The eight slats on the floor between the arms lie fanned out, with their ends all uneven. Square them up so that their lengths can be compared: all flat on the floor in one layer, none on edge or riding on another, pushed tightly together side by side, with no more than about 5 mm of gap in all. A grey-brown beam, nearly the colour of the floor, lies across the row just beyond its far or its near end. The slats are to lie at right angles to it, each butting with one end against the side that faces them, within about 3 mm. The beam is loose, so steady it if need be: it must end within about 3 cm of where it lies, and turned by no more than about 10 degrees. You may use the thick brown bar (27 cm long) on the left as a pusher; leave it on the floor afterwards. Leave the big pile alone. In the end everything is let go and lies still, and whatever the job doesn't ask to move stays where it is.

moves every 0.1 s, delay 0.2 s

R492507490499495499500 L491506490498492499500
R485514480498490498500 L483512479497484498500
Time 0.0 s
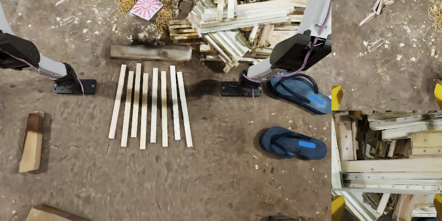C577 R604642393499589545600501500094 L384639397501587549600500497095

R478520470497486497500 L476518470495477497500
R475519466497484496500 L473517466496474496500
R475518467498483495500 L472516466496473496500
R476519468497483495500 L473518465495472496500
R478521469497483495500 L474519465494472496500
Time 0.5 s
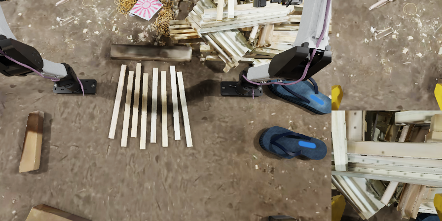C577 R597649383495591541599500514094 L376645387493590544598497521095

R479522468496483495500 L475520464494473496500
R479523467496484494500 L474520464494473496500
R479522467496484494500 L475520464494473496500
R479523466496484494500 L476519464494473496500
R481523466495486495500 L476520464494473496500
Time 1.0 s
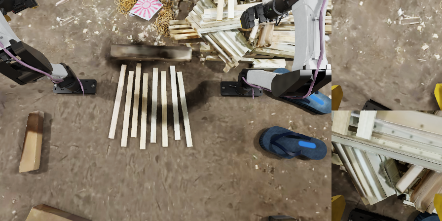C577 R587657372491592537594496534094 L366652376484593535586495551095

R482524465495487495500 L477520463494474496500
R483524465494489495500 L477520464494474496500
R483524465494489494500 L477519464494474496500
R484524465494490494500 L477519465494474496500
R486524466495491494500 L478519464494474496500
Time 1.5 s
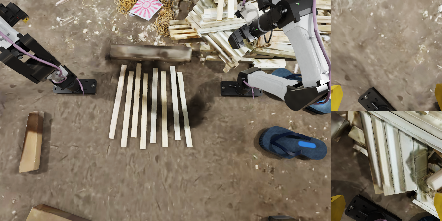C577 R576665360486594531582493557094 L355660362480596521562496578095

R487525467495492494500 L479520464494474496500
R488524468496493494500 L481520463496474495500
R487523469496494494500 L483520463497474495500
R486523470497494494500 L486520462498474494500
R485523472497494494500 L489519461498474494500
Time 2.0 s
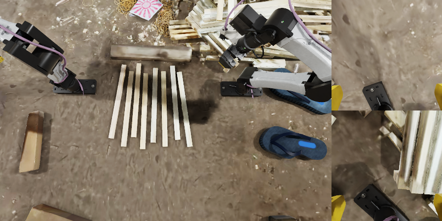C577 R567674345485596522565493576094 L347667348481598508531499595095

R483524473498493494500 L492519460499474494500
R482524474498493495500 L495518460499475494500
R481523474498492496500 L498518460500475494500
R480522474498492497500 L500517461501475495500
R479522473498491497500 L503517461501474496500
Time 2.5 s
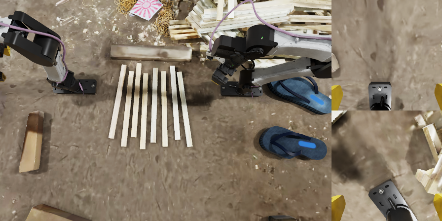C577 R559683332488598514550494587094 L342674331486599500496499600095

R479523471497489497500 L505516462502474497500
R479524470497489497500 L507516462502474497500
R479524469496488496500 L508515462503474497500
R478523469496487497500 L508516462503474497500
R478522468496487497500 L508516462503474498500
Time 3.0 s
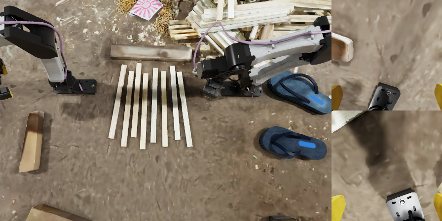C577 R550692321493599509533494594094 L343679314491599496460500592094

R478522468495486497500 L508516463503474498500
R477520467495485497500 L508515463504474498500
R476521469495485498500 L507515463504474498500
R476522470495484499500 L507515463504474499500
R483528478496488499500 L505514463503474499500
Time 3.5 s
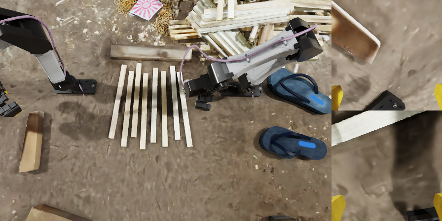C577 R542702309498600504517497599094 L346685297495600496430500572094

R490532486498492500500 L504512462503474500500
R495529492498496501500 L503510460502473500500
R501527497499497500500 L503509458502472500500
R502522498 L503509458501472500500
R502519499 L503510459502472500500
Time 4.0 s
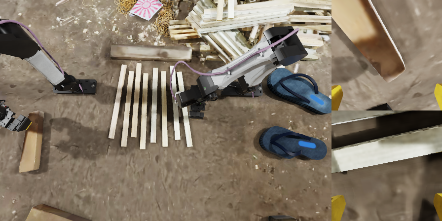C577 R536713302498600500507500600094 L350691281499600498410500544094

R504513500 L502506473501480500500
R505508500501498498500 L502506476501482500500
R506505501501498497500 L503505479501483500500
R508504501501498497500 L504506477502482499500
R509504502501498496500 L504505483502486499500
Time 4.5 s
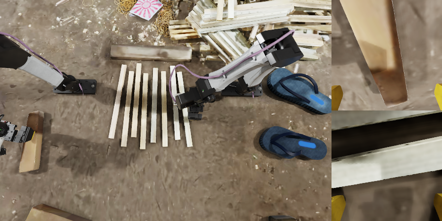C577 R534718302496600499507502600094 L350695268500600499402500517094

R509504502502498496500 L502507490502490499500
R509504502501498496500 L502509495502494500500
R508504501501498496500 L502511496502495500500
R508504502501499497500 L503512497502495499500
R507504502501500497500 L503513500502496499500
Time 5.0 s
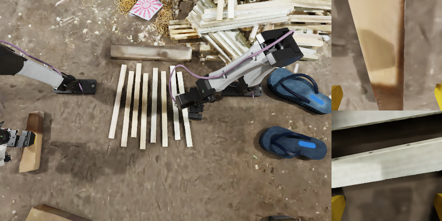C577 R534718302496600499506501600094 L351697262500600499400500505094

R507504502501500497500 L504514502503496499500
R506503502501500497500 L505515503504496498500
R506503502501500497500 L505513502504497498500
R506503502501501497500 L504511503504497498500
R506503502501501497500 L505508504503498499500
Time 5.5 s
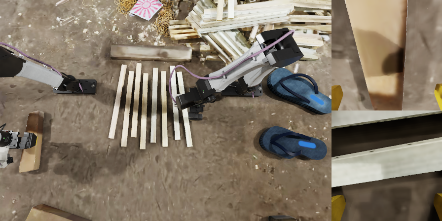C577 R535718302496600499504501600094 L351700261499600498400499502094

R506503502501501497500 L505506505503498499500
R506503502500501497500 L506506506504498498500
R506503502500501497500 L505505505504498498500
R506503502500501497500 L505504505503498499500
R506503502500501497500 L503504505503499499500
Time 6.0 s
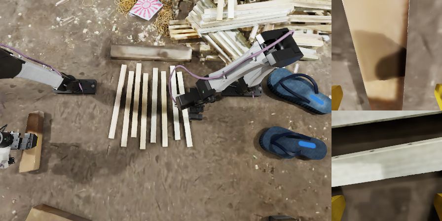C577 R535718302496600500504500600094 L351702260499600498400499501094

R506503502500501497500 L502502504
R506503502500501497500 L501500502
R506503502500501497500 L501500502
R506503502500501497500
R506503502500501497500
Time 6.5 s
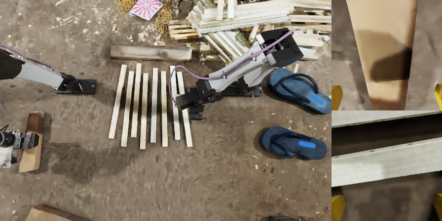C577 R535718302496600500504500600094 L352703261500600500400500500094

R506503502500501497500
R506503502500501497500
R506503502500501497500
R506503502500501497500 L500508499
R506503502500501497500 L500515499
R506503502500501497500 L500521499
R506503502500501497500 L500521498
R506503502500501497500 L498517496
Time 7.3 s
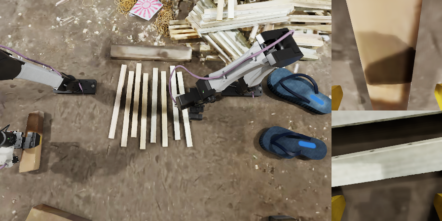C577 R535718302496600500504500600094 L352705262501600502400501500094

R506503502500501497500 L497513495497500502500
R506503502500501497500 L497512495497500502500
R506503502500501497500 L498511496
R506503502500501497500 L498509496
R506503502500501497500 L498509496
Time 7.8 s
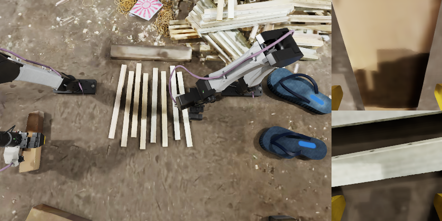C577 R535718302496600500504500600094 L352711262501600502400501500094

R506503502500501497500 L498509497
R506503502500501497500 L499508497
R506503502500501497500 L499506498
R506503502500501497500 L499503498
R506503502500501497500 L499503498
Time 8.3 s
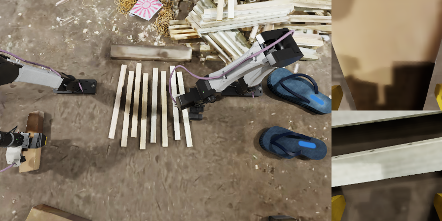C577 R535718302496600500504500600094 L352713262501600501400501500094

R506503502500501497500 L499502498499500500460
R506503502500501497500 L500502498499500500460
R506503502500501497500 L500502499499500500460
R506503502500501497500 L500502499499500500460
R506503502500501497500 L500502500500500500460
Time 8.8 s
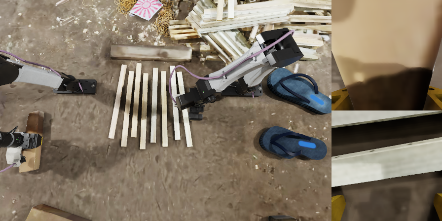C577 R535718302496600500504500600094 L352713261501600501400501500058

R506503502500501497500 L500502501500500500460
R506503502500501497500
R506503502500501497500
R506503502500501497500
R506503502500501497500
R506503502500501497500
R506503502500501497500
R506503502500501497500
R506503502500501497500
R506503502500501497500
R506503502500501497500
R506503502500501497500
R506503502500501497500
R506503502500501497500
R506503502500501497500 L500487501
R506503502500501497500 L500472501
R506503502500501497500 L498461507500503500490
R506503502500501497500 L496450514499506501490
R506503502500501497500 L492453525498511502490
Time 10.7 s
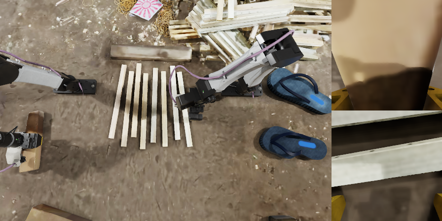C577 R535718302496600500504500600094 L352713262501600502400501500058

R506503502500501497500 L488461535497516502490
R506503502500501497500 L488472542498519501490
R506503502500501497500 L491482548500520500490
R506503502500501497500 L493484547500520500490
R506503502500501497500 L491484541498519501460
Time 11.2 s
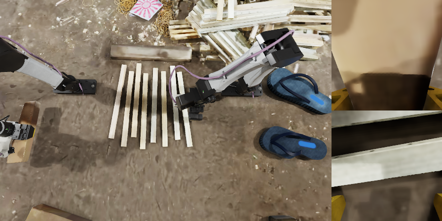C577 R535718302496600500504500600094 L349703273501600502401501514052

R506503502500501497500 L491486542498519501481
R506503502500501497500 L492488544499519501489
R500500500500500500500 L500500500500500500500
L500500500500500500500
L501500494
